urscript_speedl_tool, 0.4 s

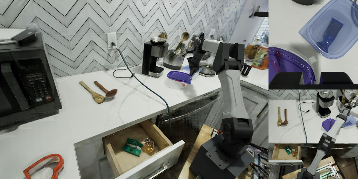R 437 396 862, 5 88 48, 100 -5 -1, 5. Camera 474, 3 53 85, 100 -5 0

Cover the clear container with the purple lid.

speedl(in_tool([-0.013, -0.002, 0.019, 0.00, -0.04, 0.00]), a=5)
rq_move(255)
